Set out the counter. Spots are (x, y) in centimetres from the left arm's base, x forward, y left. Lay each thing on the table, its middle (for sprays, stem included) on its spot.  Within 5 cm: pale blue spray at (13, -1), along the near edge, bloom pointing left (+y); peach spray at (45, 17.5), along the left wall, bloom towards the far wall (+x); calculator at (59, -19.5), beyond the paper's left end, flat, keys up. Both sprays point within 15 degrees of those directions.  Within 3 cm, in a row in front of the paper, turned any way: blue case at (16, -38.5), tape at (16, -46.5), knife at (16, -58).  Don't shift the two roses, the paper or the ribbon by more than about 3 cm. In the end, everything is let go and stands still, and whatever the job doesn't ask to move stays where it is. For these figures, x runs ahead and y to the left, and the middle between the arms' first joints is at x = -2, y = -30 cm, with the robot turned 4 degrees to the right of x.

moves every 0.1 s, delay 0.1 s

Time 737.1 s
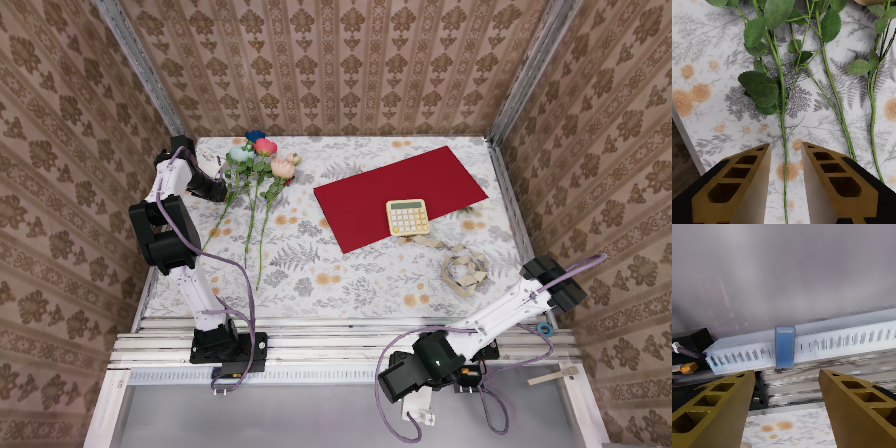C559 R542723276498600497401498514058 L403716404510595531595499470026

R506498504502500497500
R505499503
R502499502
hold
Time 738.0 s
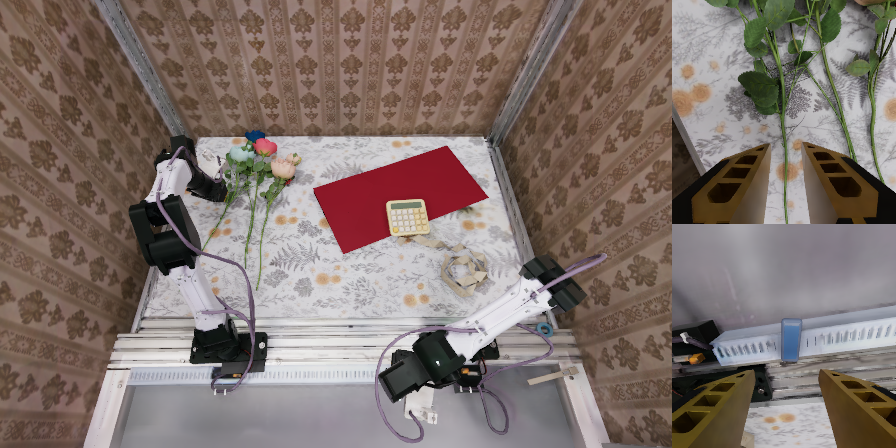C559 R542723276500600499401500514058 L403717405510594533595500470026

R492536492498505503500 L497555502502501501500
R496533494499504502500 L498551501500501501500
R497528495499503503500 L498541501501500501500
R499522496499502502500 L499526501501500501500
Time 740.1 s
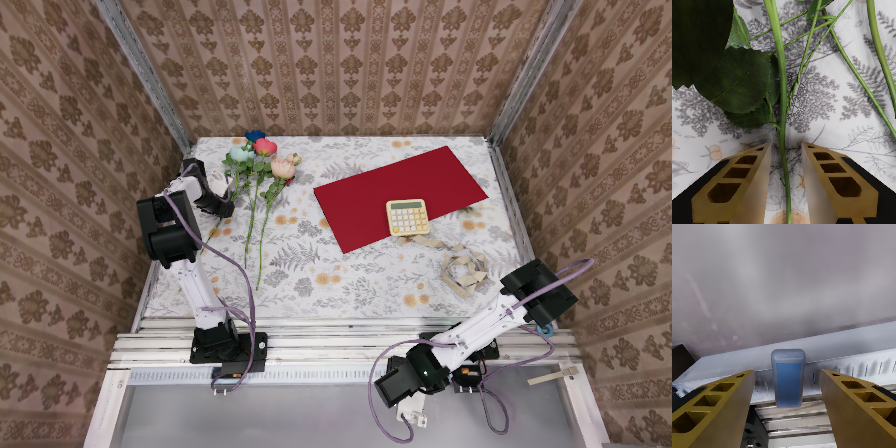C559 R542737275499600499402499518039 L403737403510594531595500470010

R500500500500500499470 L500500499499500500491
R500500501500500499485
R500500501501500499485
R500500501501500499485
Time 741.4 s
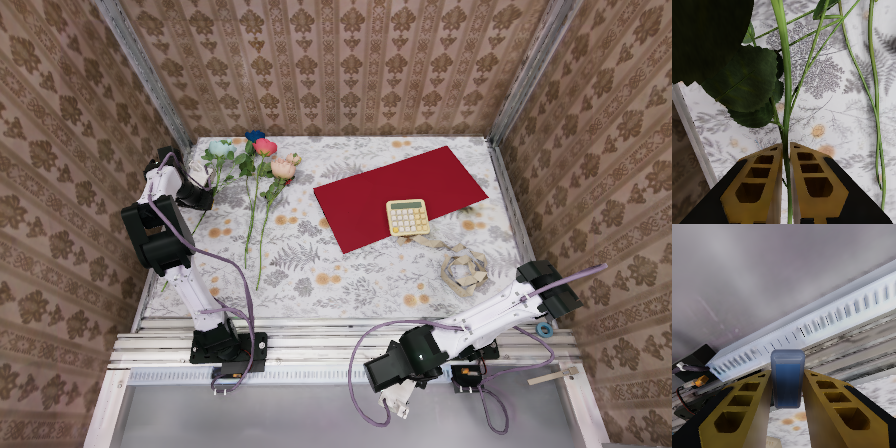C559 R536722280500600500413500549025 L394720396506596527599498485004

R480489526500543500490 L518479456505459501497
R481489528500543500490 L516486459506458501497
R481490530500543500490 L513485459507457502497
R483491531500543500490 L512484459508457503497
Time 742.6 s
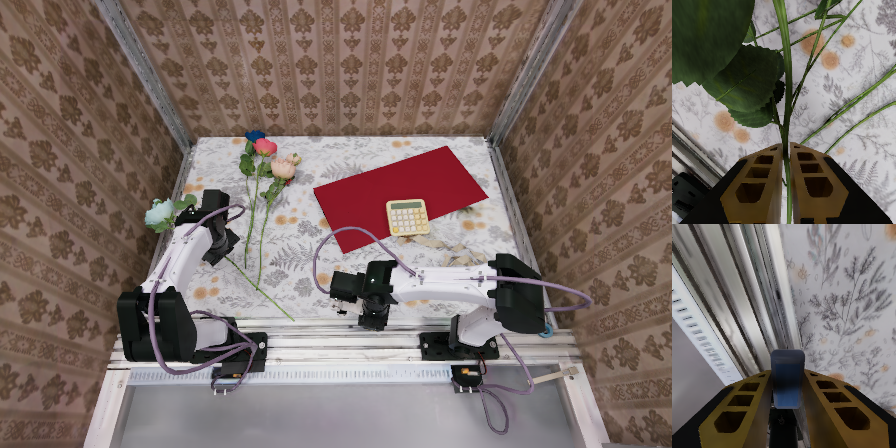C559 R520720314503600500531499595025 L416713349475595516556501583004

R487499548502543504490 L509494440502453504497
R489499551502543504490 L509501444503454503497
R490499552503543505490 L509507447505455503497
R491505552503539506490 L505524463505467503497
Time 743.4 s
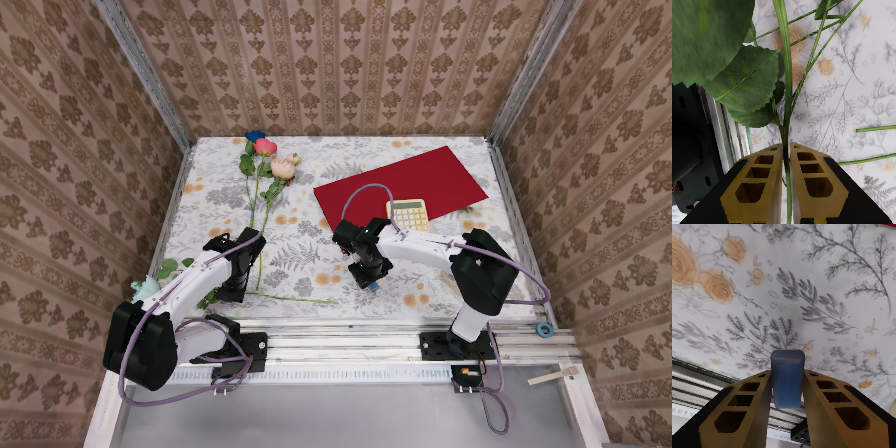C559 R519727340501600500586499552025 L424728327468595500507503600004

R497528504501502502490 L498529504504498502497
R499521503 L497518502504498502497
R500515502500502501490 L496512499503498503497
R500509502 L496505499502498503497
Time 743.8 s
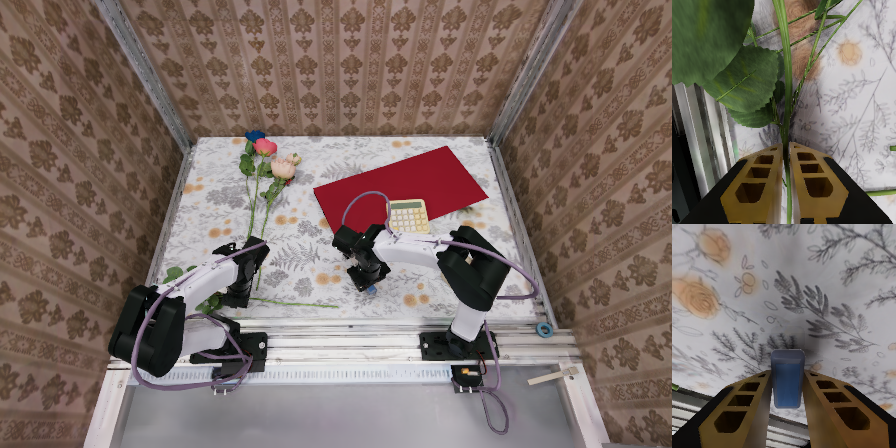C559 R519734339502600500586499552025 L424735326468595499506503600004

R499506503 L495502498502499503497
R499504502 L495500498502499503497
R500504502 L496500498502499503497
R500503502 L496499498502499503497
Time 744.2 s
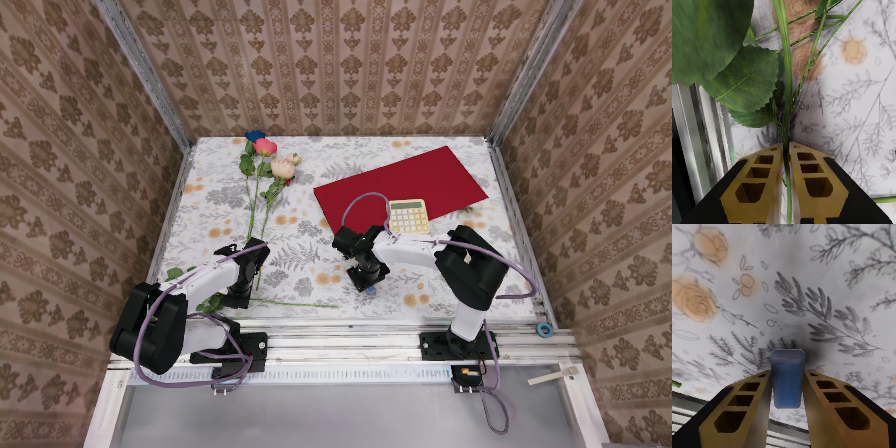C559 R519735340501600500586499552025 L424736326468595499506503600004

R501503502 L496499498502499502497
R501503501 L496499498502499502497
R501502500 L496498499
L497498499
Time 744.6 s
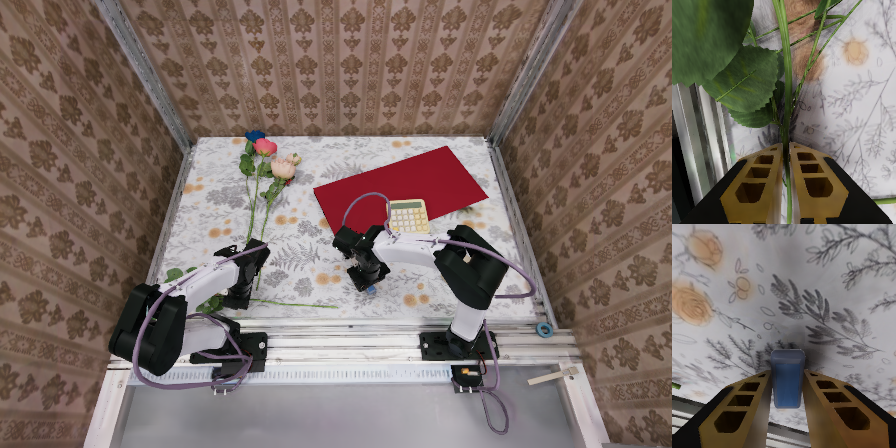C559 R519736340501600500586499550025 L424737326467594500506502600004

L497499500
L497499499
L498499499
L498499499
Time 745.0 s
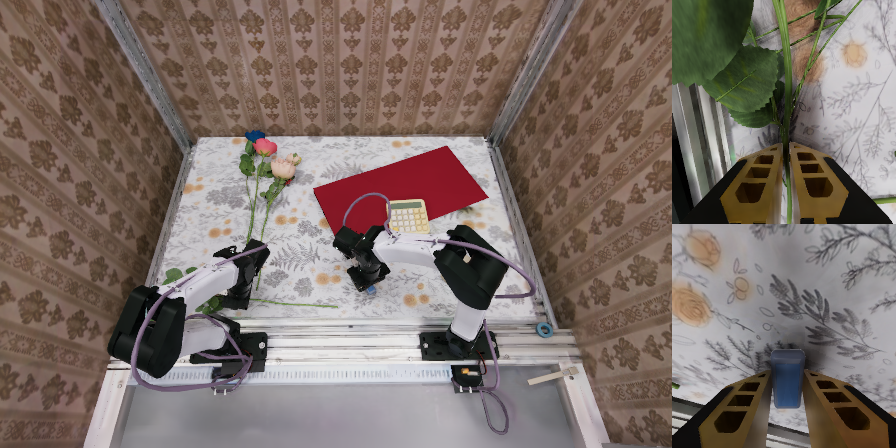C559 R519736340501600500587499550025 L424736326467594501505501600004

L498499499
L498500499
L498500499
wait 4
R500500500500500500522 L499500499499500501525
R500500500500500500522 L499500499499500501525
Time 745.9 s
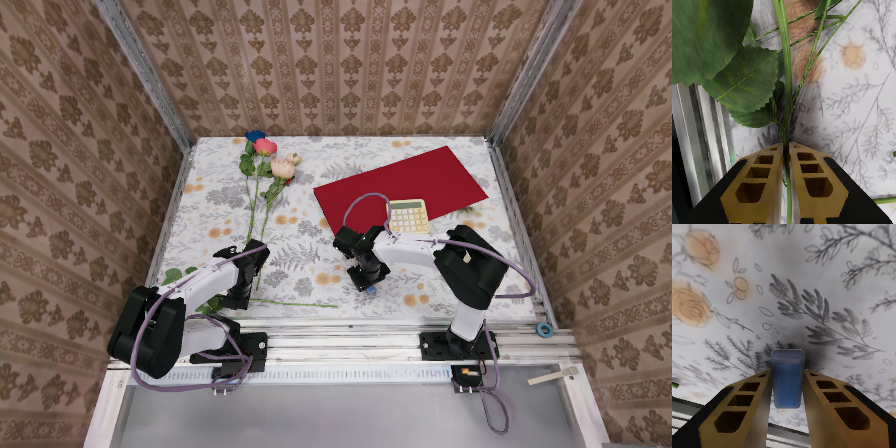C559 R519736340501600500587499550029 L423736326465594502505500600010

R500500500500500500517 L500500498499500500518
L503501498
L504502497498500497500
L504502498498500497500
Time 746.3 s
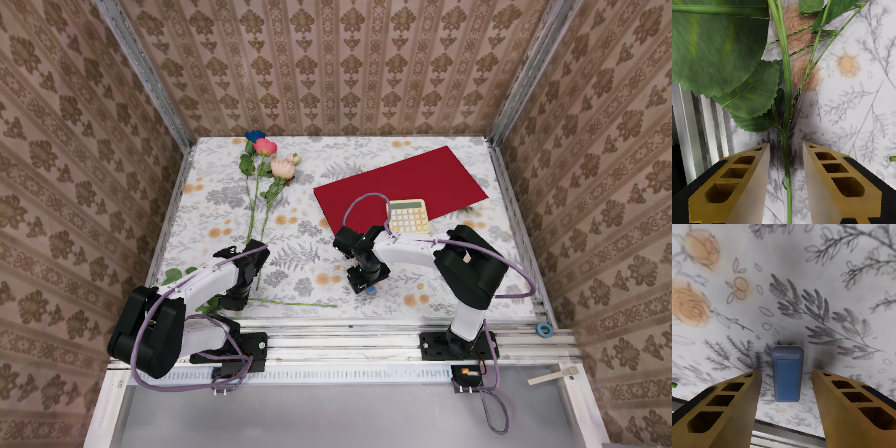C559 R519736340501600500587499550046 L422736327463593502506500600028

R505483497499500497500 L502489492496500499500
R510467493497500495500 L499477487493500500500
R514451503499503498500 L500464490494500499500
R515438515503507503500 L504454499498501498500
R534447531508515506505 L507453511500507496500
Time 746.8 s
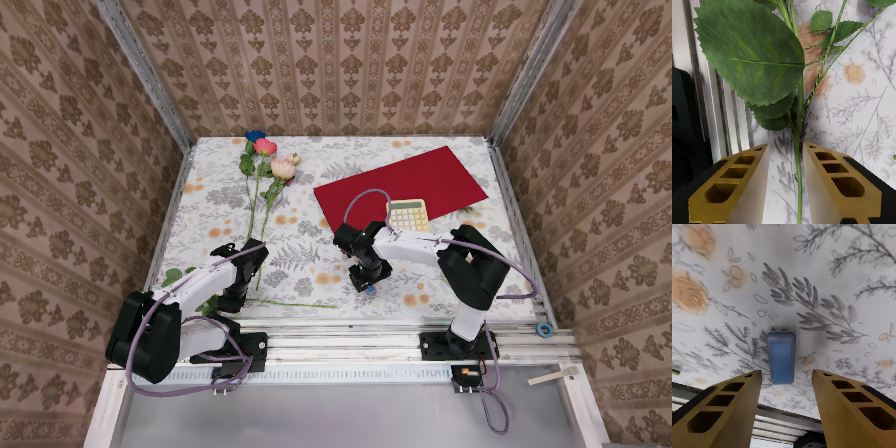C559 R522728341503600499588498547046 L421728324462593498505505600028

R551461539510521507505 L509454519501513496500
R569476536510525504506 L513466534501524495500
R578485528510525502500 L516476547501533495500
R579487519512524501505 L517486553499537496500
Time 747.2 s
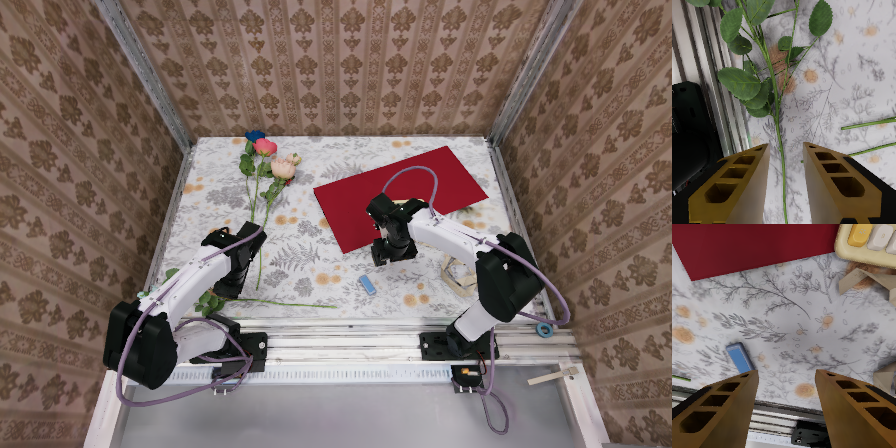C559 R542720354498600506599501516053 L424717332465593504521504598028

R578485516514525500500 L519490561500539496500
R578484507516526498506 L521490566503540494500
R579485499516527496500 L522490569504541493500
R579487490516528494505 L522490570505541493505
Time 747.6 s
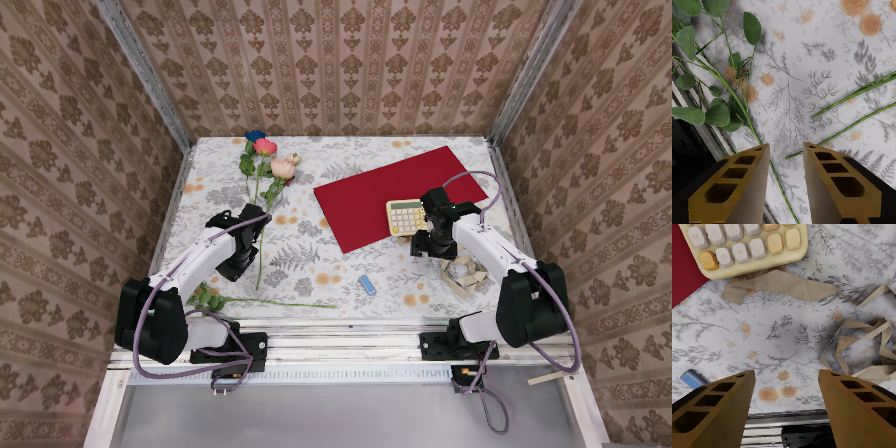C559 R569718355502599515598502480060 L427717345469595508553510584028

R579488485516529492500 L523490570505541493505
R578491480515529490500 L523490571506542493500
R577492476515530489500 L523490571506542493500
R575494471514530487500 L522490571506541493500
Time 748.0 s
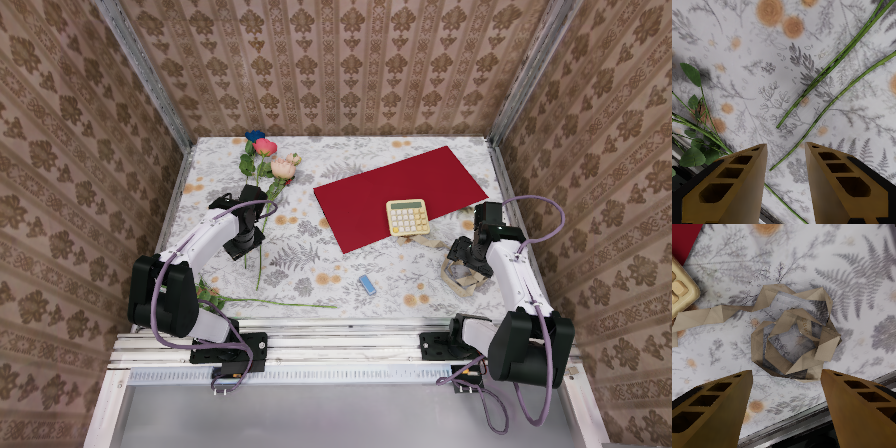C559 R595717346514596523582502443062 L430717361477596514579510560032

R574495467514531485500 L522490570506541493500
R569497458511532483500 L522490570506541493500
R565497451509532482500 L522490570506541493500
R554497443507532480500 L522491569506540493500
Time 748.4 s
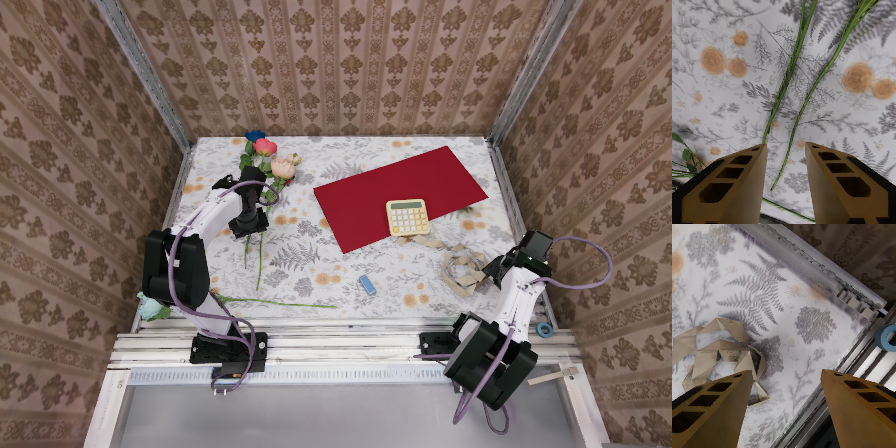C559 R616720330533592521550502413062 L434717376487598516595509529032

R546498436504533480500 L521491568506539493500
R532497443502528482500 L517491561507531493500
R524496451500523484500 L514490554508523494500
R517492473499511487500 L510491538508515494500
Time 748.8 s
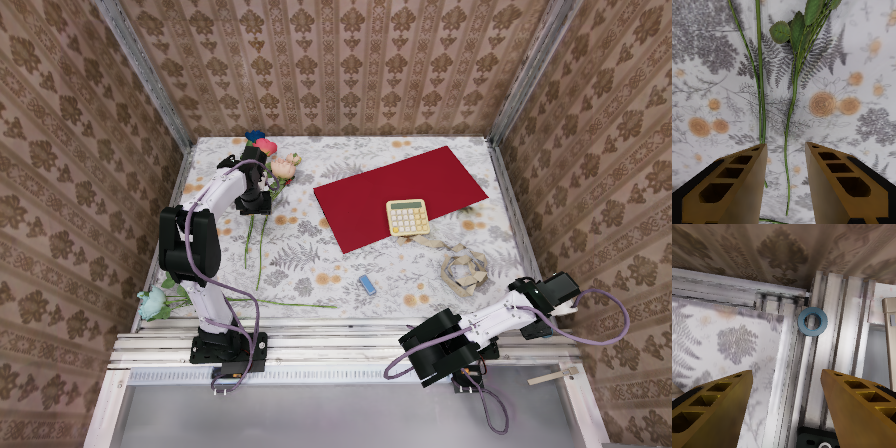C559 R625724309548587507512502401062 L437717392495598518600505501032

R514490489498503489500 L508491527507510495500
R513488500498498491500 L507492519506507495500
R512488501498497491500 L506491519507505496500
R511488501498497492500 L506492518506504496500
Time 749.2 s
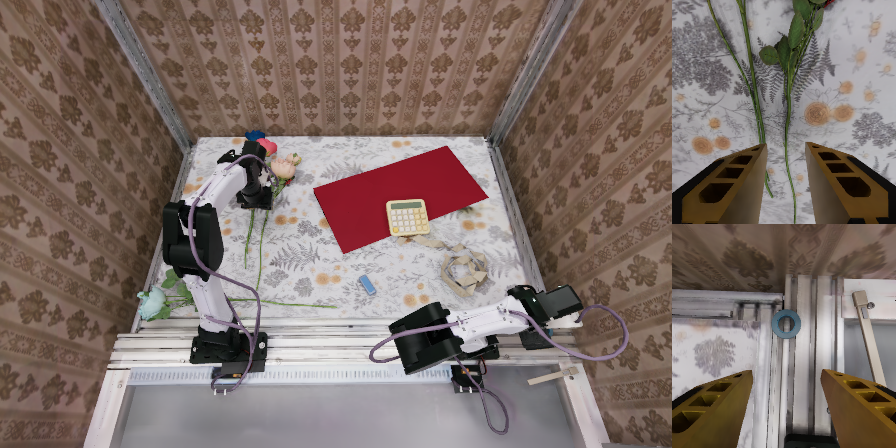C559 R626724306551586504507501400062 L437717394497598519600504495032

R511488501498497492500 L506492518506503496500
R509490501499497493500 L505493516506503496500
R507492502499498494500 L503496511504502497500
R504495502500499496500 L502498508503501498500
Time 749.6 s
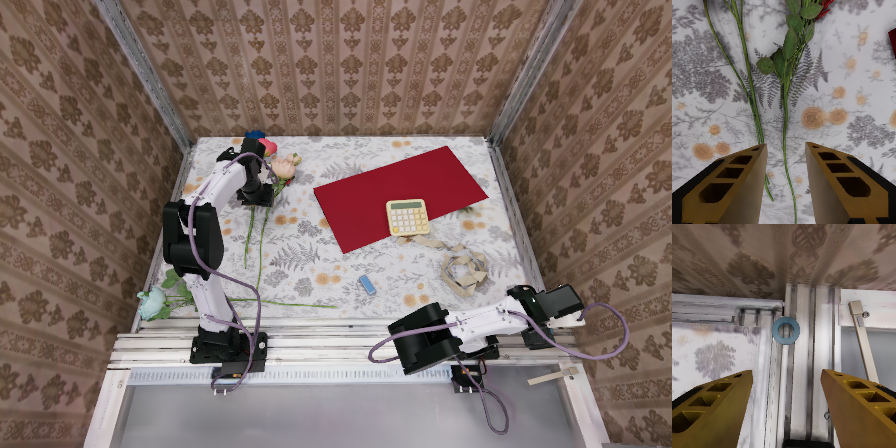C559 R629721306555583505509500400062 L438716396500598521600502492032

R502498501 L502498507503500499500
L502498505
L501499503
hold
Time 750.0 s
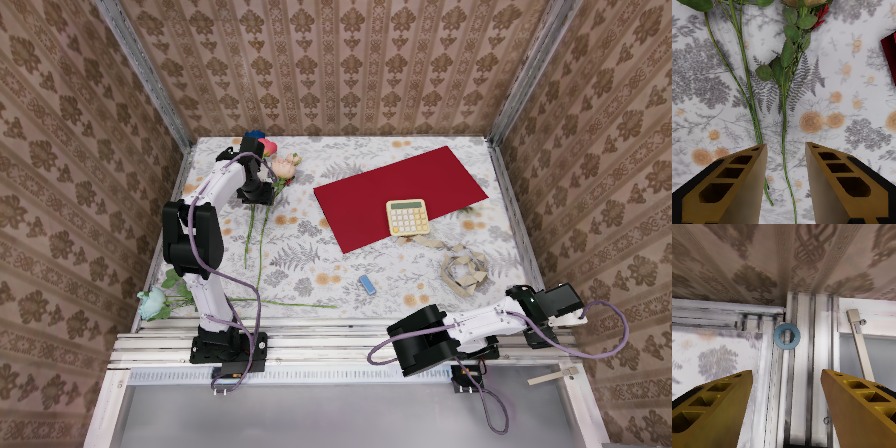C559 R629721306557582505509499400062 L439715398501597523600501492032

hold
hold
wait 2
R516505503501499496500 L501514505502500500500
R533510506502498492500 L501527511505501499500
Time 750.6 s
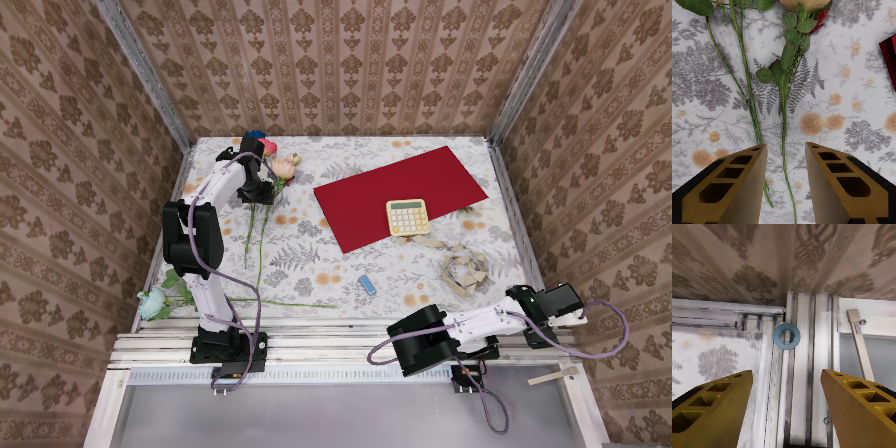C559 R630721306557582505510499400062 L439715399501597524600501492032

R538520505502498493500 L500544508503501500500
R536526504502499496500 L499556501
R529522504502499496500 L499551497498501501500
R523517505502499496500 L498541496499501500500
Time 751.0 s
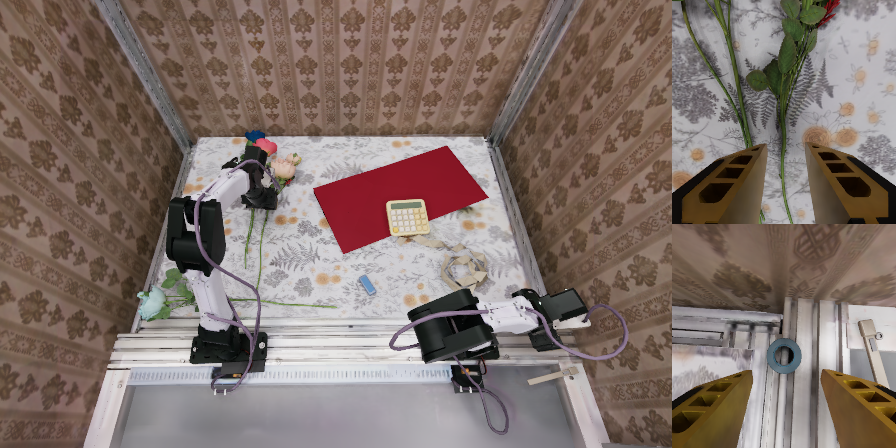C559 R637731306556583503509497400062 L439729400501597525600501492032

R515513504502499498500 L498527496499501500500
R509512502502499500500 L498521494498501501500
R505508501 L498515493
R502506501 L497513492
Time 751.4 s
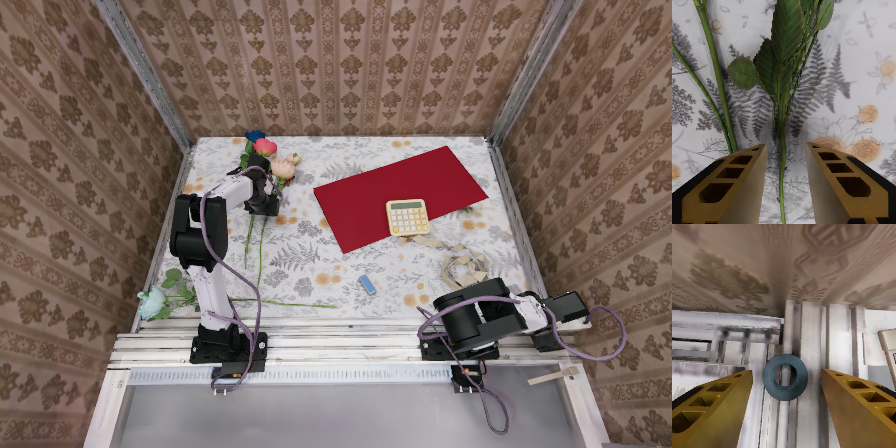C559 R641735306556583503509497400062 L439734401502596526600501492032

R501503502 L497511491497501501500
R499503502 L497511490497501501500
R498504502 L497511490497501501500
R497505501 L497511490497501501500
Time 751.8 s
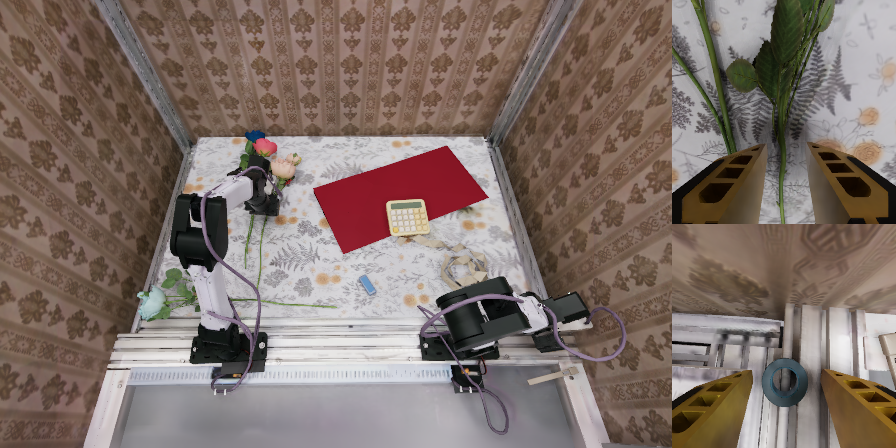C559 R641735307557582503509498400062 L439735400502596526600501492032

R497504501 L498508492
R498503501 L498504496
L499502499
hold
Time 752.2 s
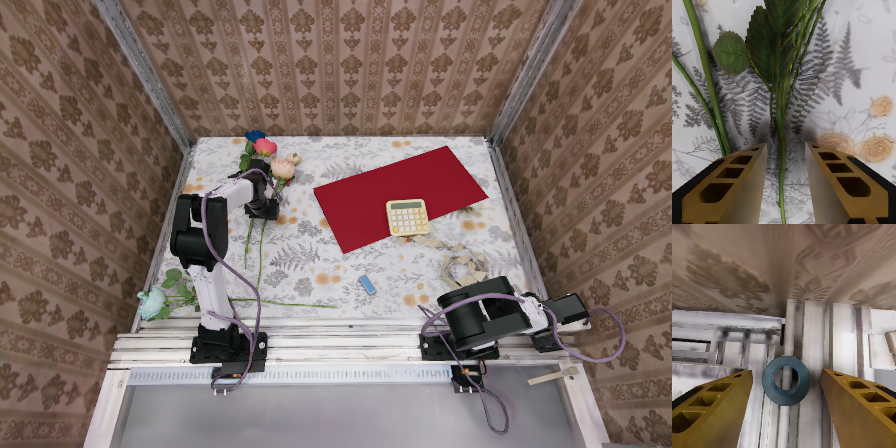C559 R641736307556583505510499400062 L439736398501597524600501491032

hold
hold
hold
R500500500500500500465 L499501499499499500468
R500500500500500500465 L499500499499499500468
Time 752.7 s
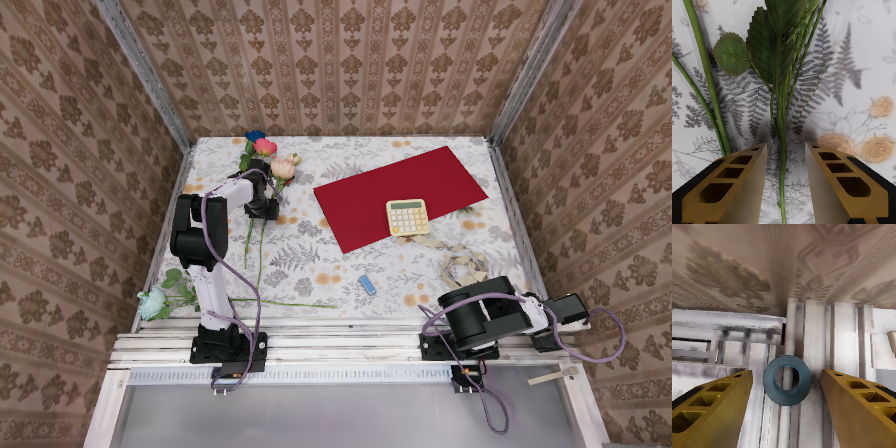C559 R641736307556583505510499400055 L439737398501597524600501491023

R500500500500500500481 L500500499499500500487
R500500500500500500489
R500500500500500500489
R500500500500500500489
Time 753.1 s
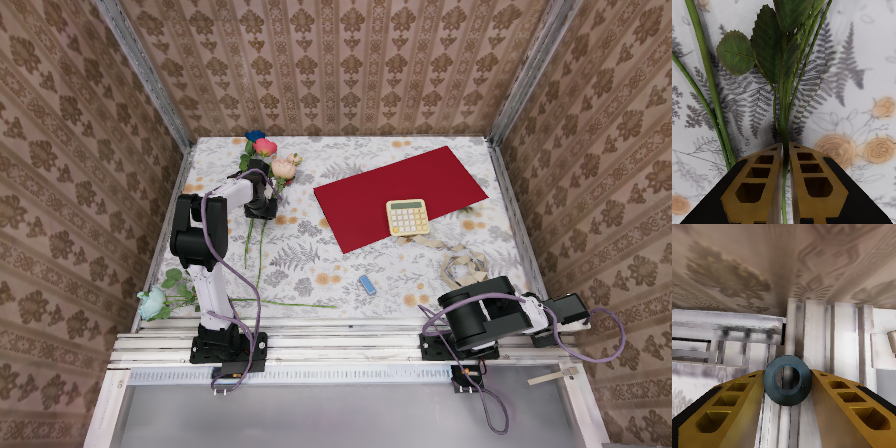C559 R641736307556583505510499400039 L438737398501597524600501491004

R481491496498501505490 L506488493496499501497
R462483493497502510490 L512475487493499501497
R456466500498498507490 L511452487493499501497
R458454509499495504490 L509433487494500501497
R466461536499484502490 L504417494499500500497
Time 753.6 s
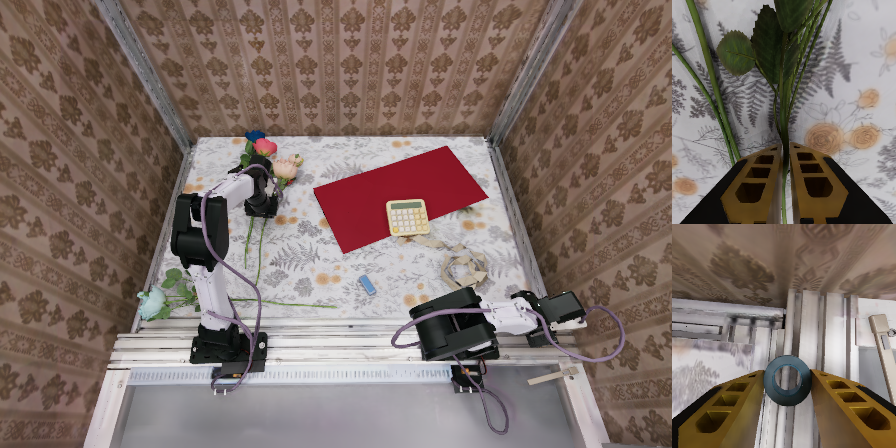C559 R633726309557582508515500401030 L440730397501599517600501490004

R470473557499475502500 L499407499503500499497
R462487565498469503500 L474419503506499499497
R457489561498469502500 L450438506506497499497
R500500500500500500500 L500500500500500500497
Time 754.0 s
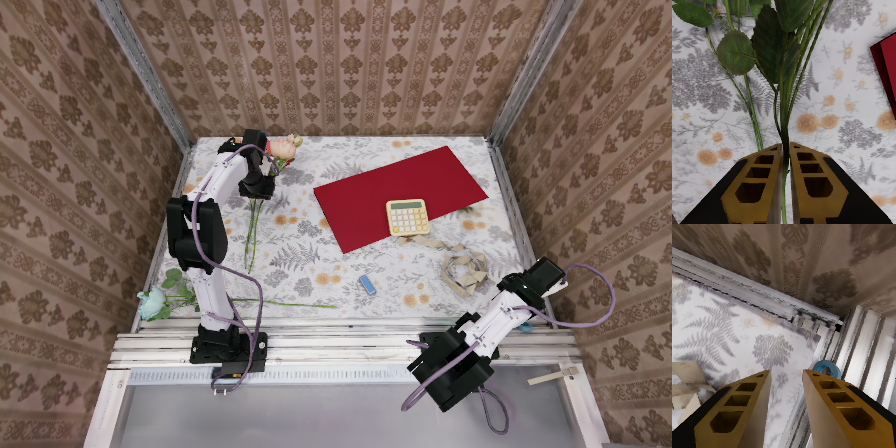C559 R620721331548582530553500415028 L435709401501598522600501492004

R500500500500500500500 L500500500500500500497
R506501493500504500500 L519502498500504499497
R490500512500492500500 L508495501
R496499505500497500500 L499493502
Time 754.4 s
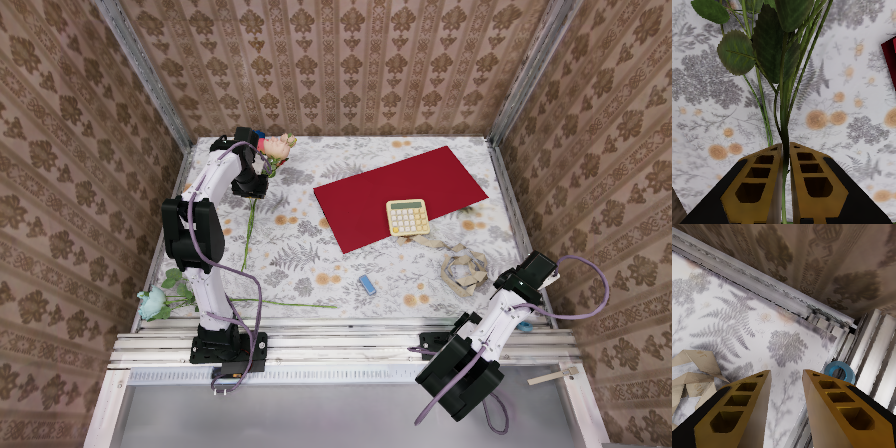C559 R620721331548582530553501415028 L435711400500598519600501491004

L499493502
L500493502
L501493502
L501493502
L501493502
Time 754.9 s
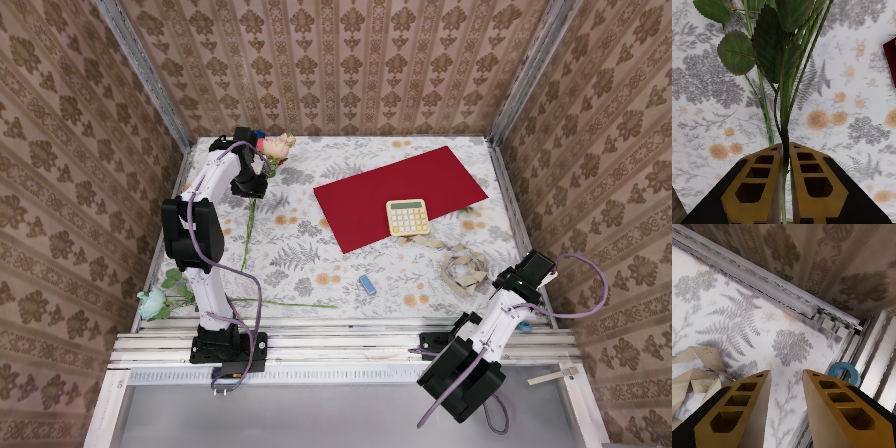C559 R620721331548582531553501415028 L435711400500598519600501491004

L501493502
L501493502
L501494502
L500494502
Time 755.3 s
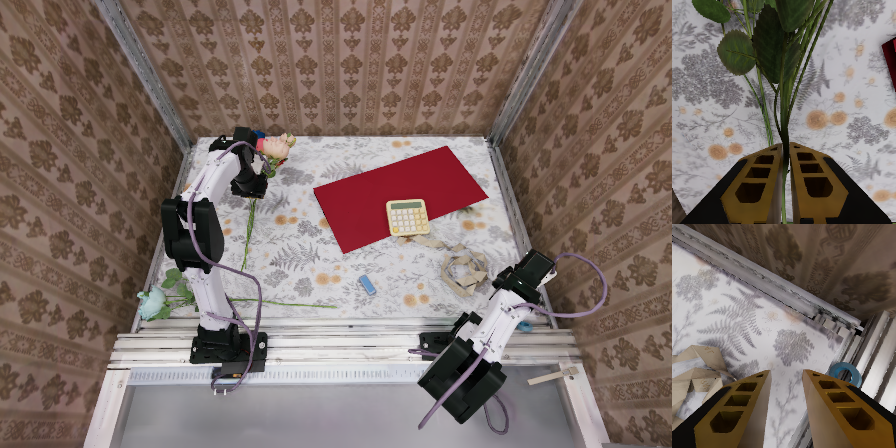C559 R620721331548582531553501416028 L435711400501598519600501491004

R499501495492489503500 L490481500503498500497
R497504492485477507500 L479469499504496500497
R499503488481472510508 L456466501505495500497
R500500487481471511508 L439468502505496500497
R499498487481471511509 L426481502502496501497
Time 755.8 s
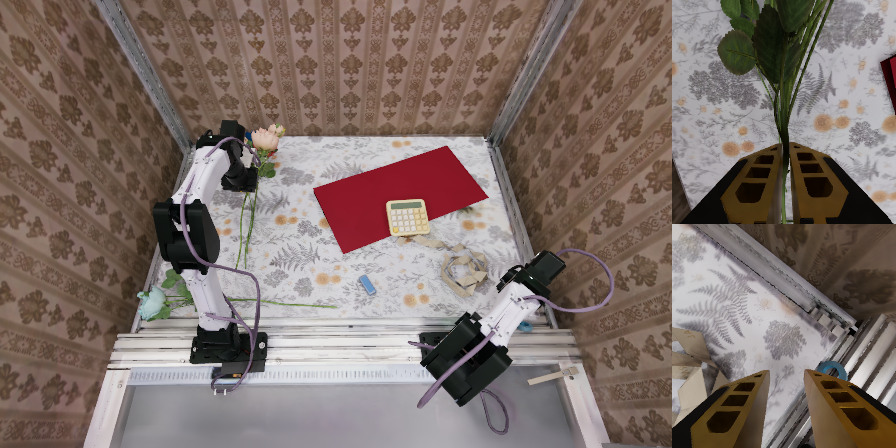C559 R622723327537590522567491426035 L423702402500597525600500499004

R499498487481472511505 L423493502499497501497
R498499486482472512507 L426501502497498500497
R499499484482473513505 L428511504495498499497
R498499483481474514507 L429521506495498499497
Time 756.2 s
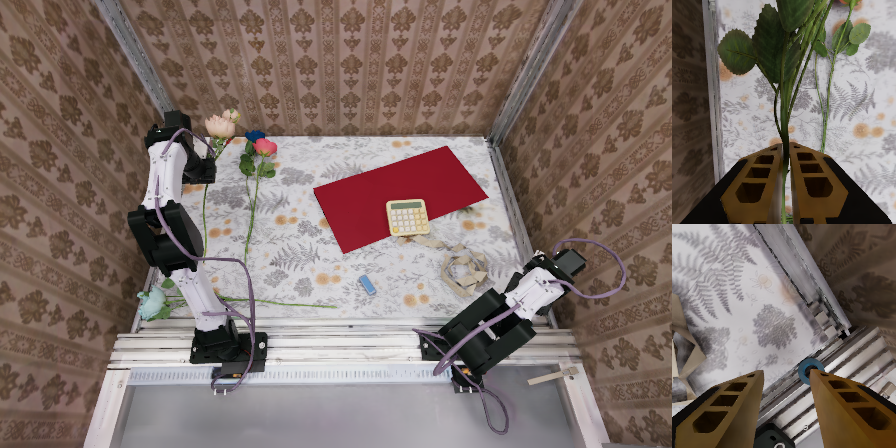C559 R624723324524596511583485447044 L395696403496595530600501510004

R498498482481474514505 L429524508496498499497
R498498481480474514507 L440534511498498499497
R499498478479475514505 L450543515500499500497
R499498477478475514507 L471555512
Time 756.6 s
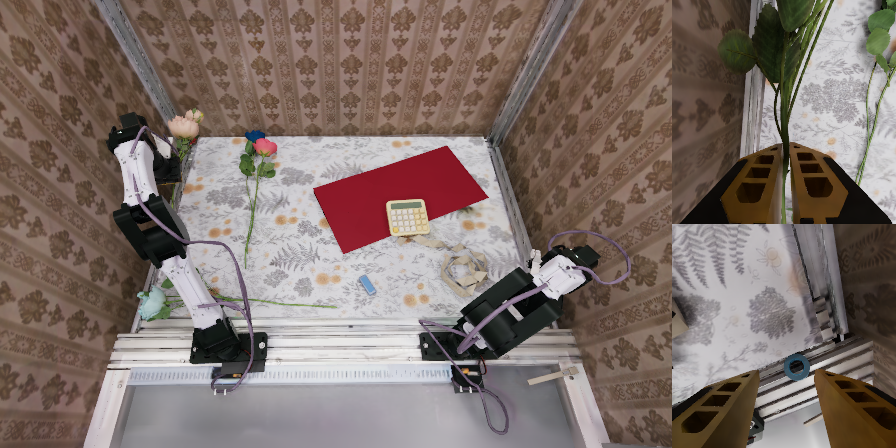C559 R626724322513599498595487471052 L372701404493596528598502518004

R498498475478476514505 L483561515501502500497
R498498476479477514507 L495566512500503500497
R498497478479478514505 L499568509499503499497
R496497484486485512500 L500563507
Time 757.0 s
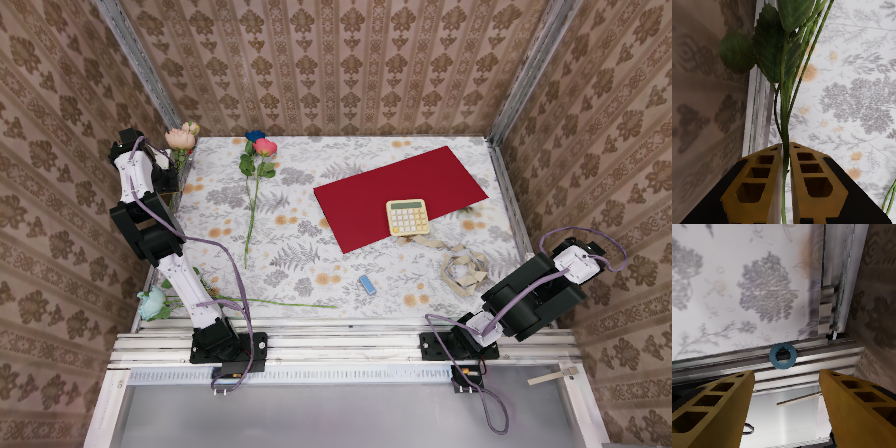C559 R629725318507598481599492494061 L368716405494596528598501519004

R493497489491492509500 L501559506499503499497
R490496491495497507500 L502550503498502499497
R490496492496498506500 L503544501497502498497
R490496493496498506500 L504535499497502498497
